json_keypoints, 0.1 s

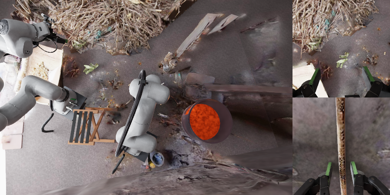R 398 -277 14, -1 0 -100, 97 -23 -1, 45. L 353 412 561, 50 0 -87, -1 -100 -1, 91. Camera 91 -384 1424, 19 10 -98, 47 -88 0
{"right": {"points": [399.1, -277.7, 134.1, 366.7, -269.8, 14.4, 429.6, -284.5, 13.8]}, "left": {"points": [293.7, 411.8, 664.9, 352.5, 356.8, 560.1, 354.0, 467.6, 561.5]}}

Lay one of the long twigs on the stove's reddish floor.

{"right": {"points": [399.4, -279.2, 132.7, 367.1, -271.4, 12.9, 430.3, -286.4, 12.5]}}
